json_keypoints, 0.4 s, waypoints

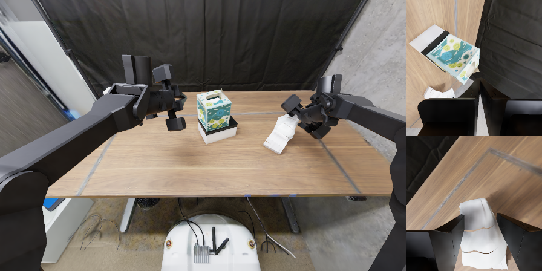R 556 -352 136, 66 -8 -74, -58 -68 -44, 42. L 518 101 275, 78 -48 -40, 54 17 83, 0. Camera 85 40 545, 69 0 -72, -2 -100 -1
{"right": {"points": [476.1, -342.1, 225.1, 573.5, -330.7, 149.5, 537.8, -372.7, 122.2]}, "left": {"points": [425.1, 158.1, 323.3, 523.9, 102.3, 283.0, 513.1, 98.8, 266.5]}}

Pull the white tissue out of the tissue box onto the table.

{"right": {"points": [517.4, -402.9, 179.7, 594.5, -416.3, 88.1, 579.8, -426.9, 79.6]}}
